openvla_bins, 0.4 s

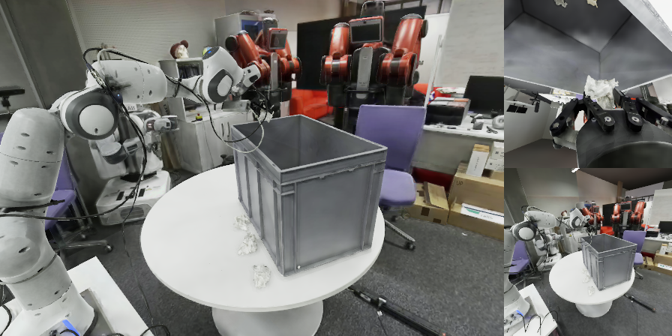R 57 -233 1069, 57 43 70, -71 -16 68, 53. Camera 742, -7 -91 -41

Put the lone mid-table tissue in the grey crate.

128 128 128 128 128 128 38
